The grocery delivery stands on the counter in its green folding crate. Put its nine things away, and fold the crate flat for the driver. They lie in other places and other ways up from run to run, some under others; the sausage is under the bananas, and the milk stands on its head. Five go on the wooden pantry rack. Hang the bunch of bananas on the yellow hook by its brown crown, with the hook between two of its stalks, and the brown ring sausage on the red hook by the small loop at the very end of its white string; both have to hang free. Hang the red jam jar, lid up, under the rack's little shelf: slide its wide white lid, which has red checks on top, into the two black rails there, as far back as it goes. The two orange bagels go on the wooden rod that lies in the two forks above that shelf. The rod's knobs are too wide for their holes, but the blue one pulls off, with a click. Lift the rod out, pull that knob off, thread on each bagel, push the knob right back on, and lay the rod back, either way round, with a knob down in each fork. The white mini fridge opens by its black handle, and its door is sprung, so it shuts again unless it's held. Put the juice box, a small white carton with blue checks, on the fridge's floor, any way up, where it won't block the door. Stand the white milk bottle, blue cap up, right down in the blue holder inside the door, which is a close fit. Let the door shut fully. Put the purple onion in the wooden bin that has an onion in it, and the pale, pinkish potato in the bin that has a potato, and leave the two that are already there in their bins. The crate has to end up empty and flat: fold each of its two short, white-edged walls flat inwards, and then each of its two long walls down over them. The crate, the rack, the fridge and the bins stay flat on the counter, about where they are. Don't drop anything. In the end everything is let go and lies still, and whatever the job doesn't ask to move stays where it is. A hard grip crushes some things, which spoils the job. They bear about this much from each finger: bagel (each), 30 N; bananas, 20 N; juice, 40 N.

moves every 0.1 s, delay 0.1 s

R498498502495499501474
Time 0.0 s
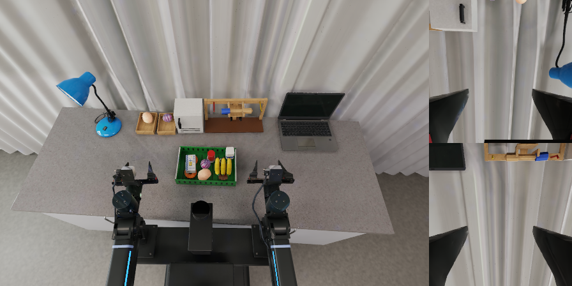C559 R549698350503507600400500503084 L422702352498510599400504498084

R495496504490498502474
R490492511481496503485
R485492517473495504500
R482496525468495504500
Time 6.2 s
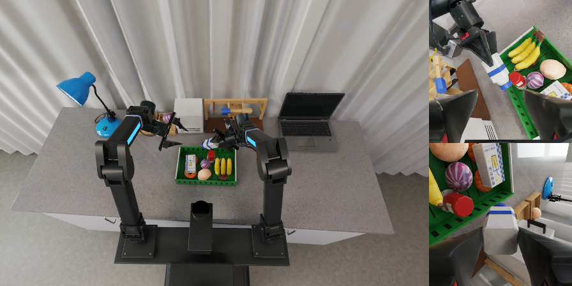C559 R494730389424563517439422515040 L467711387582558498464548420060

R491488503504498512490 L523539515452491485500
R496489503503498506490 L517529508464493490500
R498490503503498503490 L509511502480496495500
R498492502503498502490 L504503499490498497500
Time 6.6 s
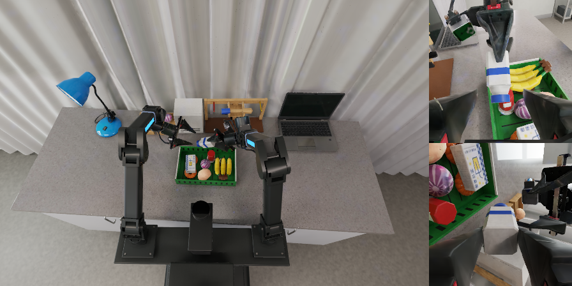C559 R491729390417553517449415513040 L474726394591537483479506403060

R498492501503498502490 L502500498495500499500
R498492501503498502490 L502502498496500499500
R498493502502499502490 L502504497496500499500
R499494502 L502504497496500499500
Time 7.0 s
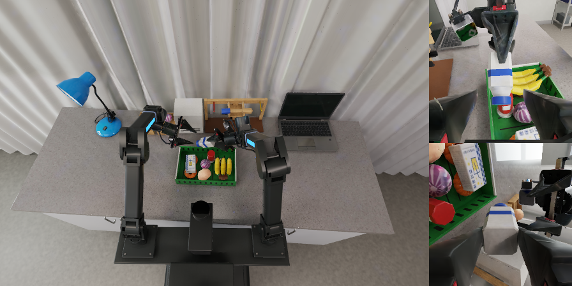C559 R491729390416552517450414512040 L475725394592536482480503402060

R500496501 L501503497497500500500
R500497501 L501501498
R500498501
hold
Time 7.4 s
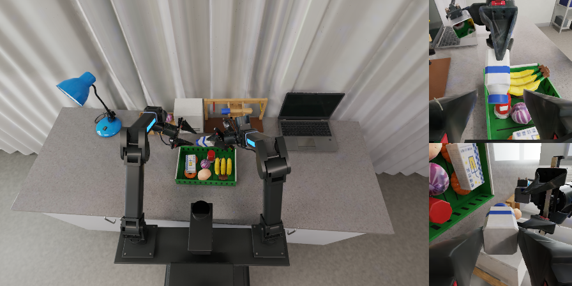C559 R491728390415551517450414511040 L475726393592535481480501402060

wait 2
L505502500
L510505499499500499500
L520508498
L527510497500501499500
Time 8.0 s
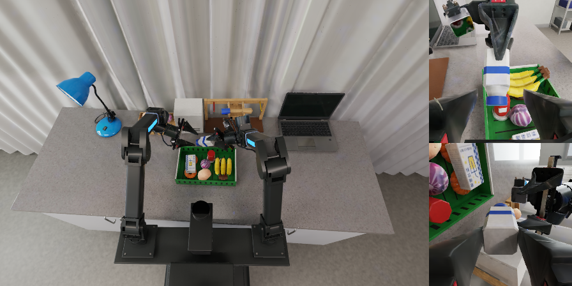C559 R491727390415551517451414511040 L477728392592534481480499402060

L526508498
L522505499
L512502501
L506500502
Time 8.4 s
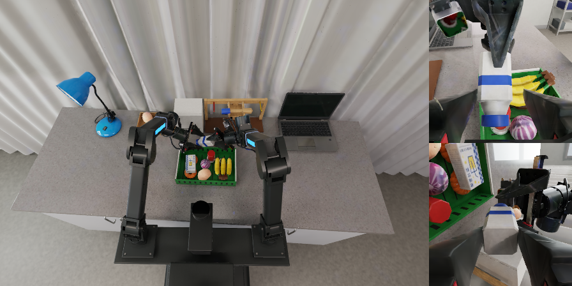C559 R491727390415551517451414511040 L487732391592534479478498402060

L502498503
L500498503
L500498502
L500498502
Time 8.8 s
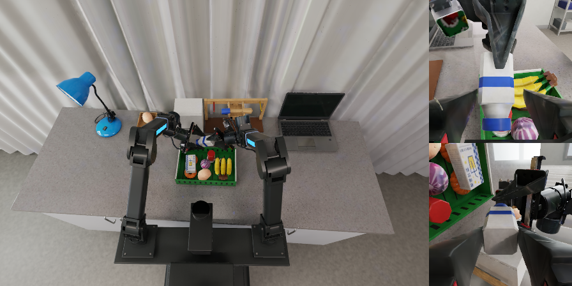C559 R491727390415551517451414511040 L487732391592534479479498402060

L500498502501500500460
L500498502501500500460
L500498501501500500460
L501499499500500500460
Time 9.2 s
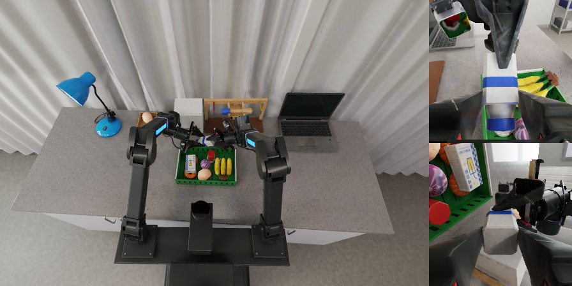C559 R491727390415550516451413511040 L487732391592534480479499402040

L500500499500500500460
L500500499500500500460
hold
hold
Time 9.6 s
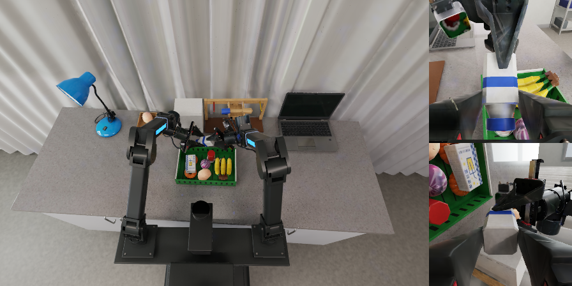C559 R490727390415550516451413511040 L487731391592534480479500402040

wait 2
R501501501501500499520
R500500501501500500520
R500500500500500500517
R499501496 L500499502
R499501495 L500499502
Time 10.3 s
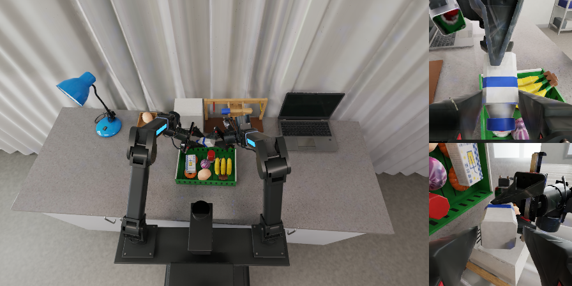C559 R491727391416551519450414509058 L488732391592534480479499402040

R499500496 L499499502
R499500497 L499499502
R504498497 L500499502
R508496497
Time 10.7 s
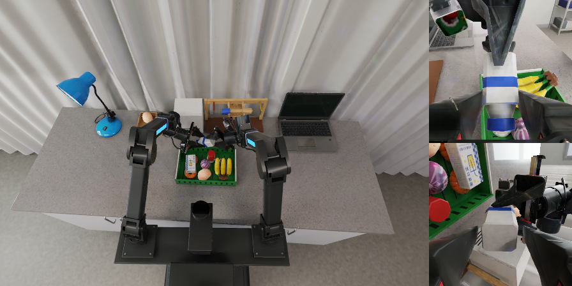C559 R491727390415550517451414511058 L488732391592534480479499402040

R520489495
R530484493501499499500
R520487498509497494500 L493498499509501498490
R503492504516495490500 L487496497518503497490
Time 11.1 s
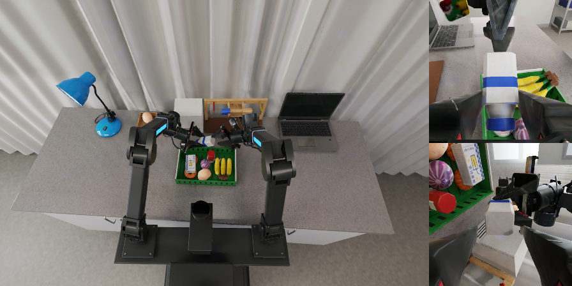C559 R499722390416551518450414509058 L487732391592534480479501402040

R481501513524493485500 L475493496537507496490
R470506521529492482500 L466492495552510496490
R464508526533493482500 L461493497561513498490
R465510528533495483500 L461494499564514500490
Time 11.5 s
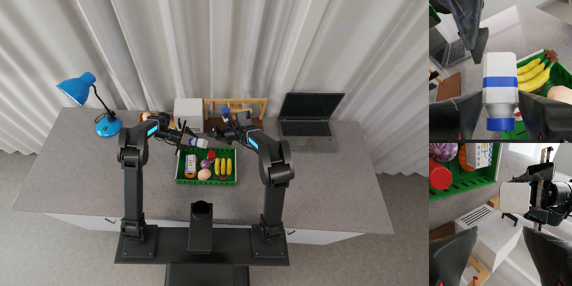C559 R491722394423558527437425479058 L477729389592537489472544415040

R467513528533496484481 L462495501564515503490
R467513528533497485481 L462496504564516505490
R466513528533498487489 L462497507564517508490
R465512528533499488500 L462497508563518511490
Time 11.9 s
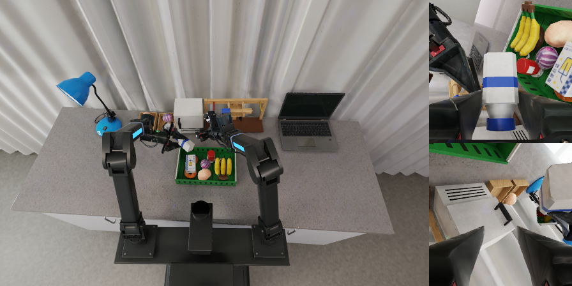C559 R477726403431557545428453449041 L462726389590543505460588474040

R466511528533501490500 L462497511562519514490
R466511528532502491500 L461498514561519515490
R468511527528503493500 L461500516560520518490
R470511526524503495500 L462500518559520520490
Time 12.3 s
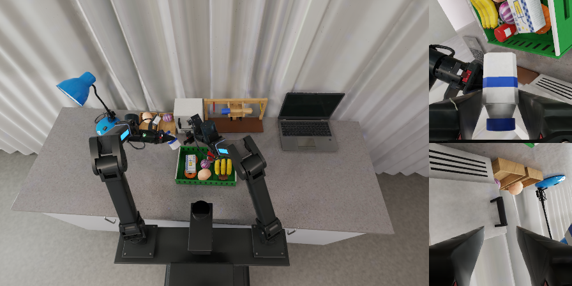C559 R463732412437544564425485436040 L447725393585548520448571547040

R477510526516503497500 L463500521557521523490
R481510525508502498500 L463500524555521525490
R487508520503502499500 L470500521544517521490
R491511514 L479502516532513517490
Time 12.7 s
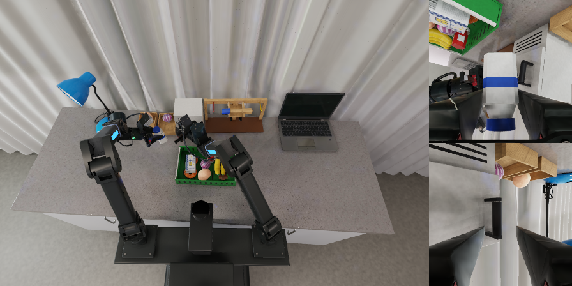C559 R453734421438533571424499435040 L433724401578552535454510588040

R495512508 L490503508517507510490
R497511503 L496502504508503504490
R499508501 L499501502503501501490
R500507500
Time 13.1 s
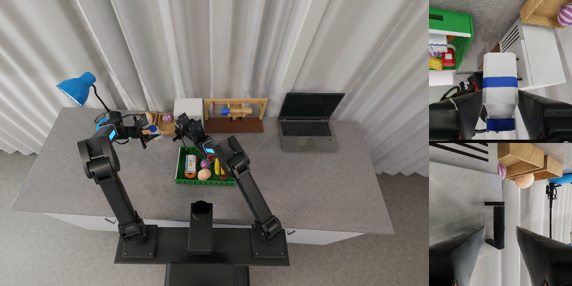C559 R451736424439533572424500435040 L429725404575553539462487591040

R501507500
R501507500
R501507500499501499460
R500505500499500500460
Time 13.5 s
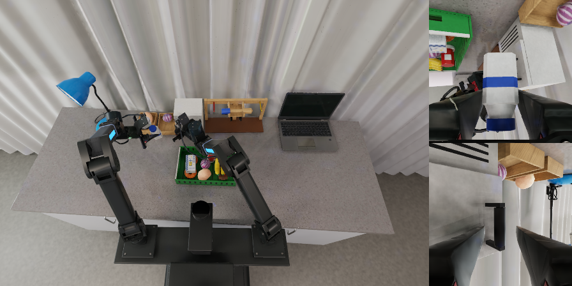C559 R451737424439533572424500435033 L429725404575553539462486591040

R500502500500500500474
R500501500500500500486
R500501500500500500486
R500501500500500500486
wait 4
R501501495500499500490
R503500491500498500490
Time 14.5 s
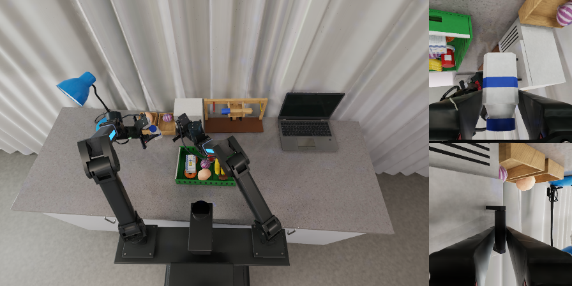C559 R451737424440534572423500436014 L429725404575553539462486591040

R509501480500495500490
R515502471499492499490
R523502465499488499490
R530502463499487498490
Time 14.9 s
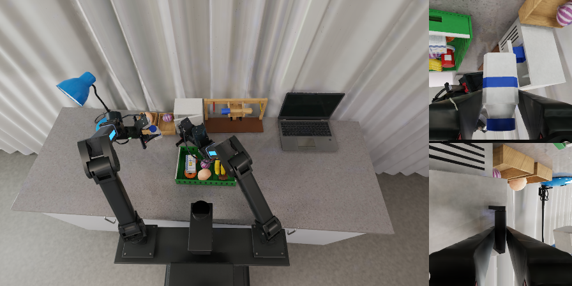C559 R455737416435533568428500431014 L429725404575553539462486591040

R540502466500486498490
R546503470500486498490
R553503480500486498490 L511500500499501501490
R555502487500486498490 L521499500
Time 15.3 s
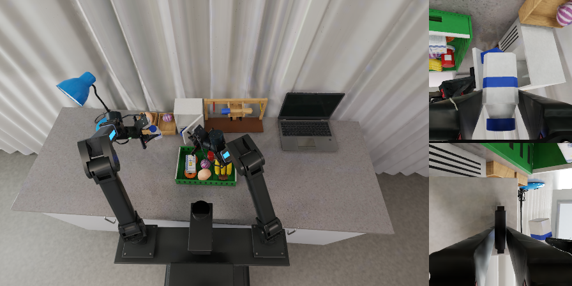C559 R469737404423533554442500418014 L429725404575553539462486592040

R556502497500487498490 L541499500498501503490
R555503504500489498490 L552498502498500504490
R548502511500491498490 L559499503499499504490
R541502515500493498490 L559500504500497503490
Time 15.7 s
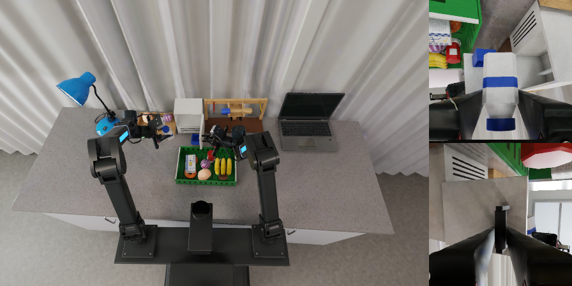C559 R488737402414532539459500409014 L447725403576556534467487593040

R528501513500495498490 L557502506500496501490
R520501511500498497490 L558502507501495500490
R510501506 L558503507502495498490
R506501503 L557506507502495497490
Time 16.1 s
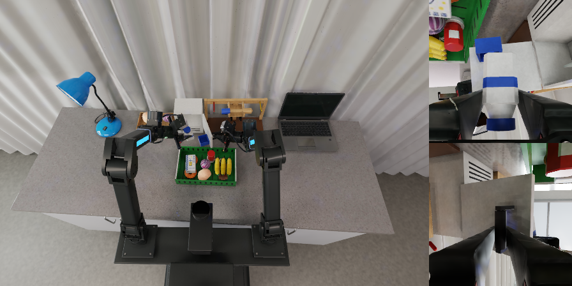C559 R497737406411532532467500406014 L471727403575556534467487594040

R505501503 L543505508501495496490
R505501503 L530503508501494497490
R505501503 L512500509502495499490
R504501503 L503497509503496500490
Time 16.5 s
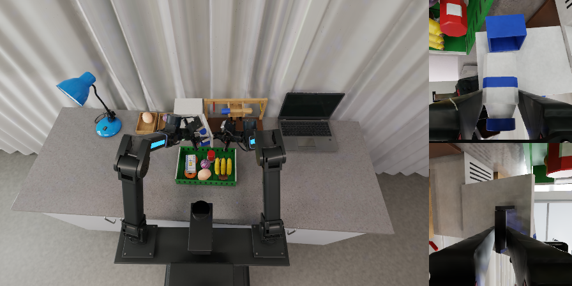C559 R498737407411533532466500406014 L487730403577553535464490593040

R502501501 L500496507502497500490
L499496507502497500490
L499496507503498500490
L500496507503498500490
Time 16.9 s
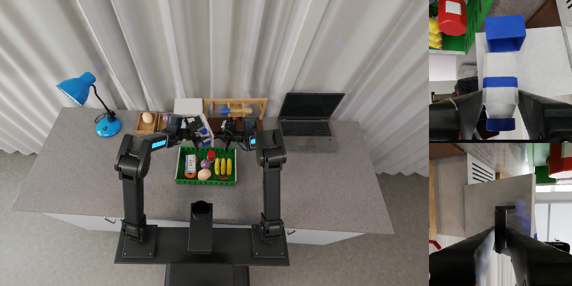C559 R498737407411533532466500406014 L488730403577553536463490592040

L500497505502498500490
L500498504
L500498502
L500498501
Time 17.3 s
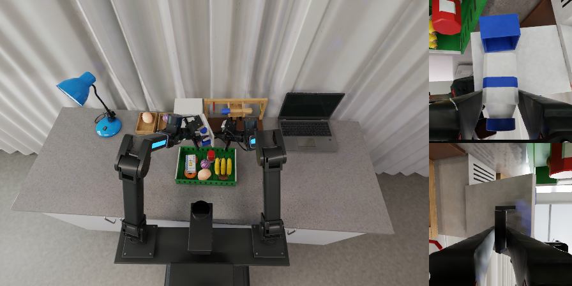C559 R498737407412534533465500406014 L488729404576552538462488592040

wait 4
L500502501501501500490
L499504501
L499509501
L498513500501502501490
L497512497
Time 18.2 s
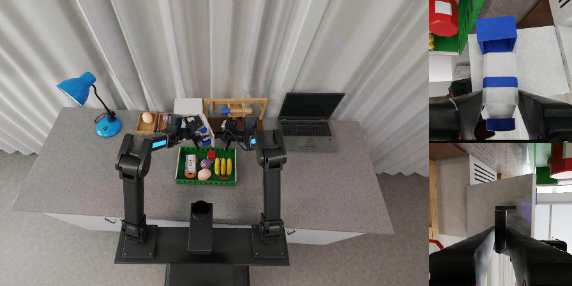C559 R499737408412534533465501406014 L487731405576552539461487591040

L496510493
L495508491498501500490
L494507491496501501490
L496505495493501503490
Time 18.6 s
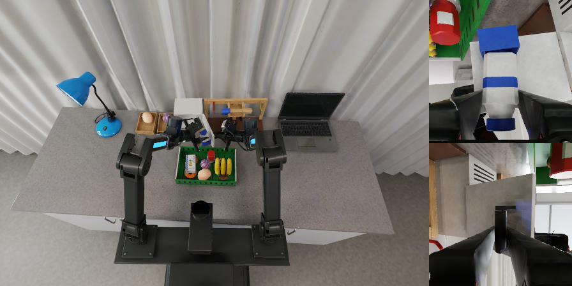C559 R498737407412534533465501406014 L487733404576552539462486592040

L498505497490501504490
L499507498488500505490
L499511498486500506490
L499514496488500506490
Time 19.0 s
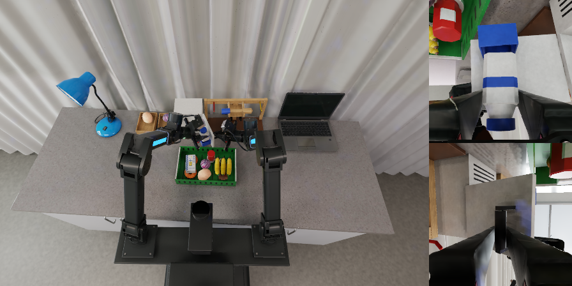C559 R498737407412534533465501406014 L487732406574558534463493593040

L499513496491500504490
L499513496494501503490
L499513497496501502490
L499514497497500501490
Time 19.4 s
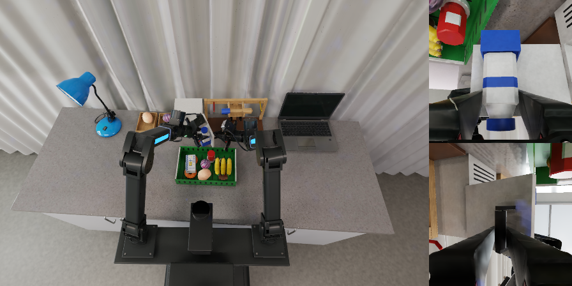C559 R498737407412534533465501406014 L488735406572562529463499593040

L499516498
L498517498
R497500497 L496519497498500503490
R497500497 L496518497498499504490
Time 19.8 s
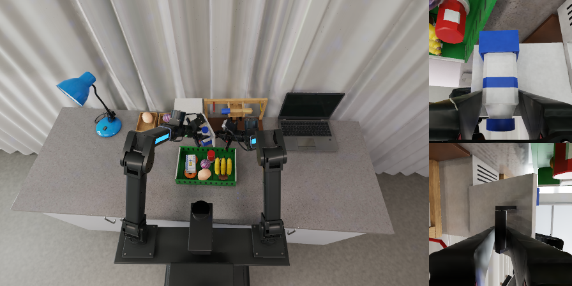C559 R499737408413534535463501407014 L489735406575560529464500593040

R497500497 L497518497498499504490
R497500497 L496518497497499505490
R498500498 L496518497497499505490
R498501498 L496518496497499505490
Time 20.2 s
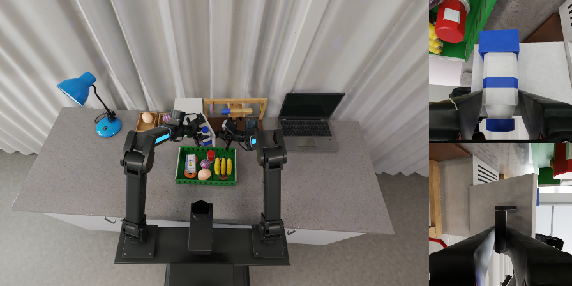C559 R500737408413534535463501407014 L489735406575560528465500594040

R498501498 L496518496498499505490
R498501498 L496518496498499505490
R498501498 L496518496498499505490
R498501498 L496518497498499505490
R498500499 L496518497498499505490
R498500499 L496518496498499505490
L496518497498499505490
L496518497498499505490
L496518496498499505490
L496518497498499505490
L496518497498499505490
L496515496498499505490
L496512497498499505490
L496506496498499505490
L496500496498499504490
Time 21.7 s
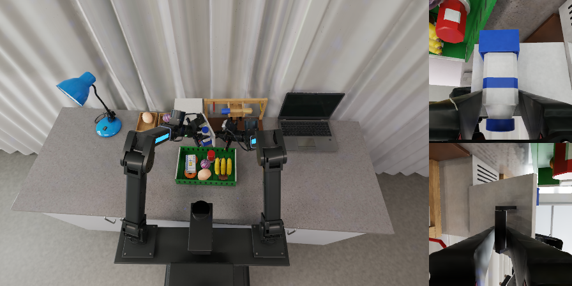C559 R499737408412534534464501407014 L489735406575560528465500594040

L497495496500499503490
R504500503 L498490496502500501490
R505500503 L499488495507501497490
R505500503 L500487494512501494490
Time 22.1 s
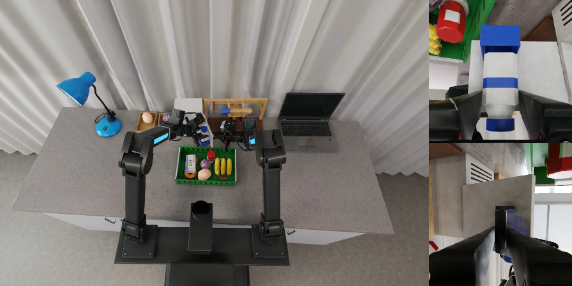C559 R497737407411534532466501406014 L487732406572562531462497593040

R505500503 L500491494511501494490
R504500503 L500492496508501495490
R504500503 L500494497504501497490
R503500502 L500497497
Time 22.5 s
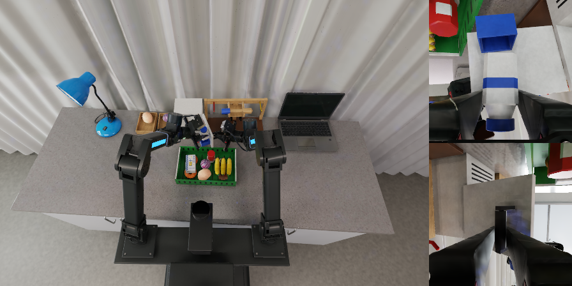C559 R498737407412534532466501406014 L487729405575553539462487592040

L499500497
L499502496
L499502496
L499502496
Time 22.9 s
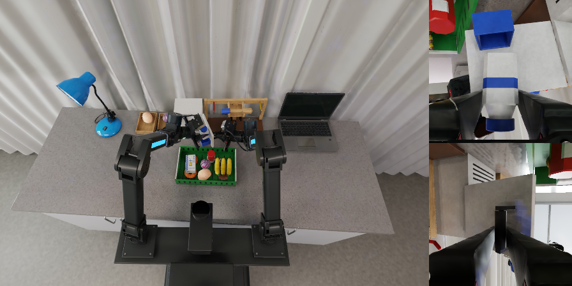C559 R498737407412534533465501406014 L487728405576552539462485592040

L499501497
L498501498
L498502499
L499502499
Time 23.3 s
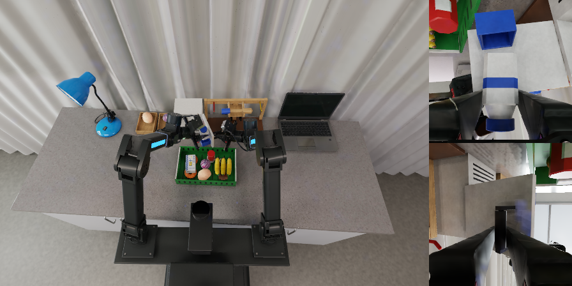C559 R498737407412534533465501406014 L487728405576552539463486592040

hold
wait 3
L500503500500501499490
L500506500500501498490
L500511501501501497490
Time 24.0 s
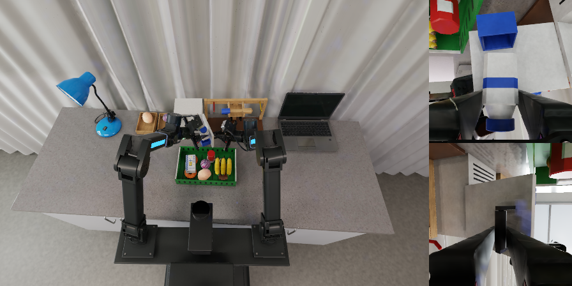C559 R498737407412534533465501406014 L487729404577552538463487592040

L500514502501501497490
L499511501
L498507499
L497504497
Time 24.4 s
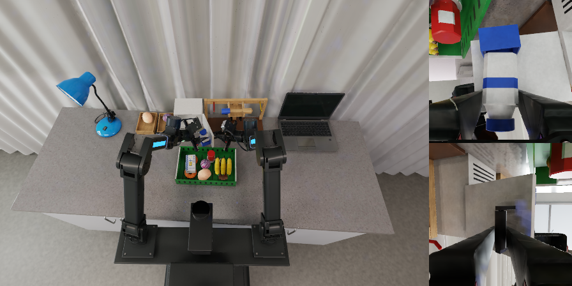C559 R498737407412534533465501406014 L487733404578550537464488592040

L497503495499500500490
L498503497495500502490
L499505498491500504490
L500507500488500505490
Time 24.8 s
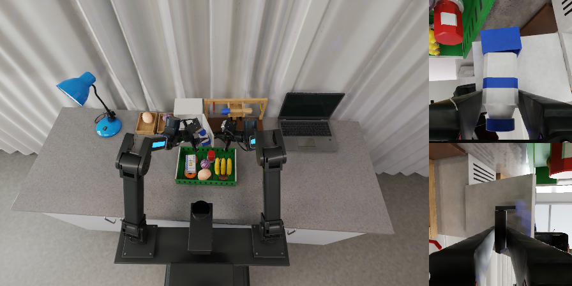C559 R498737407412534533465501406014 L486733404578551536464490593040

L501508502488500506490
L501509502491500505490
L501510502493500504490
L501511502496500503490
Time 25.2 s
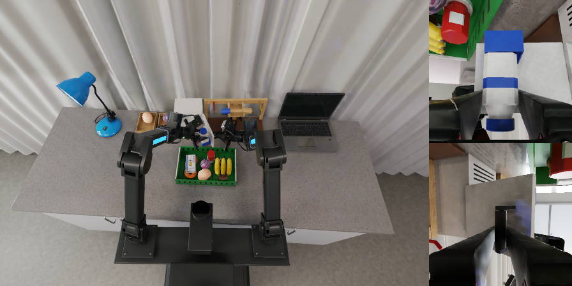C559 R498737407412534533465501406014 L487734405576558529464500593040

L501512501498500503490
L501514500
L501517500498500502490
L500516499
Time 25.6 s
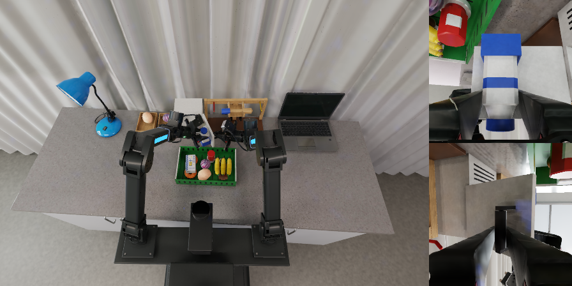C559 R498737407412534533465501406014 L487736406575559528464501593040

L500511499
L500507499
L500505499
L500504499
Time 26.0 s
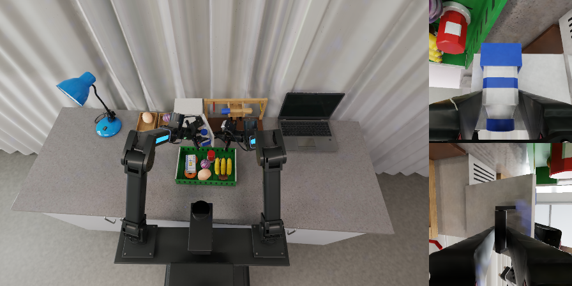C559 R498737407412534533465501406014 L487739406575560528464501593040

L500504499
L500504499
L500503499
hold
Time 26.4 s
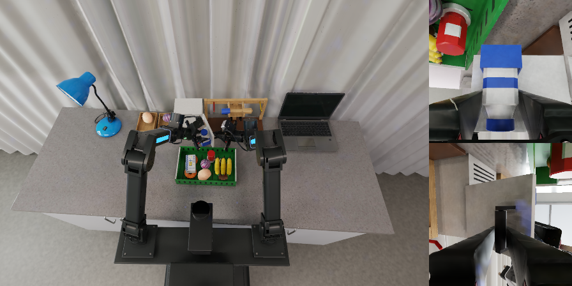C559 R498737407412534533465501406014 L487740406575560528464501593040

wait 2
L500501499499500500516
L500501499499500500516
L500501499500500500514
hold
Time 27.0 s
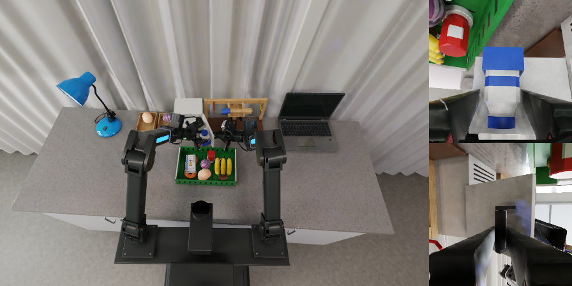C559 R498737407412534533465501406014 L487740405575561527465502594054

L500499502
hold
hold
L496497500
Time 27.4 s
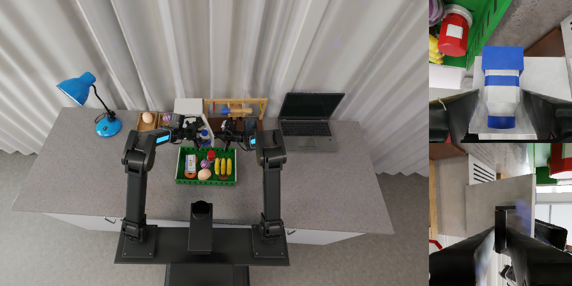C559 R498737407412534533465501406014 L487740406575560527465502594055

L493495498
R501500501 L482486495
R502500502 L474477492
R505500504500498500490 L471478487493496502508
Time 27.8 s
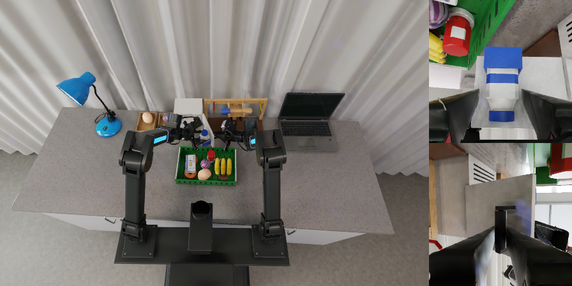C559 R498737407412534533465501406014 L483737404575561528464502593055

R508500507 L473484483486492504508
R510500509500498500490 L480500477472483509500
R509500509500497500490 L484513475461475514500
R506500507 L487521472458469518500
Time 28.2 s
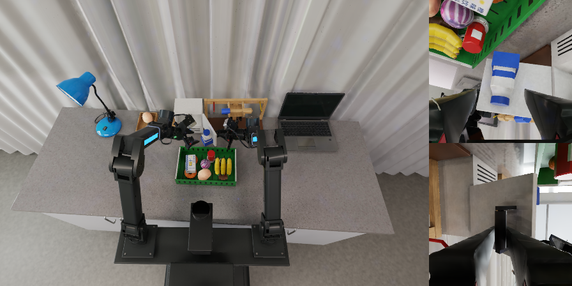C559 R501737410411534530468500405014 L475733398567571523451519585063

R504500504 L488523470459467521500
R502500502 L486526470462465525500
R501500502 L485526470466464527500
R501500502 L484527471472465530500
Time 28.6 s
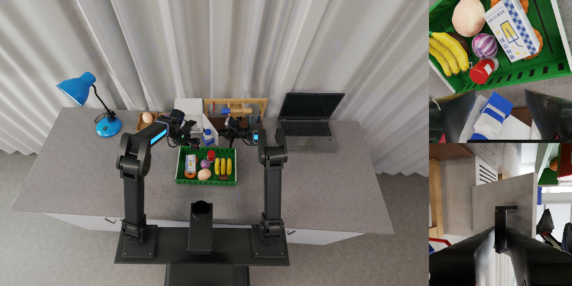C559 R502737411410534529470500405014 L472741388539592504417534544063

R501500502 L484527472476466532500
R501500502 L486520478483474527500
L488513483489481521500
L490505492495489512500
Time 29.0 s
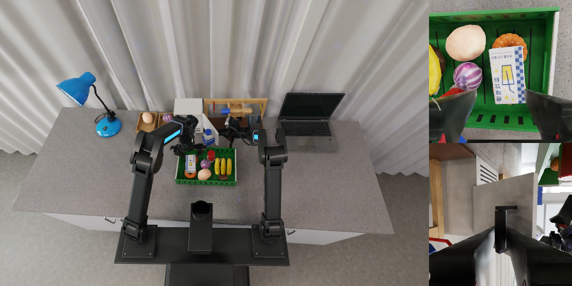C559 R502737411410534529469500405014 L469750379509599486401510504063

L493500497499495507500
L495498500500498503500
L495498500
L496498500
